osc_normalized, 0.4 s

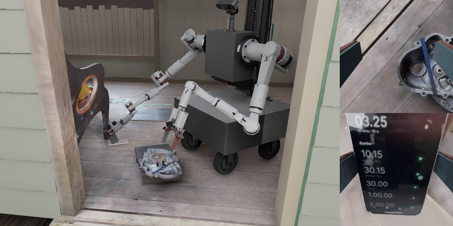R 637 -619 62, 39 -62 -69, -84 -53 1, 78. L 621 241 329, 41 3 -91, 8 -100 0, 77. Base. Camera 1294 1423 1000, -47 -81 -34, -87 50 0

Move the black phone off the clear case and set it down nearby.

[0.000, 0.013, -0.006, 0.008, 0.003, -0.001, -0.52, 0.000, 0.000, 0.000, 0.000, 0.000, 0.000, -1.00, 0.000, 0.000, 0.000]
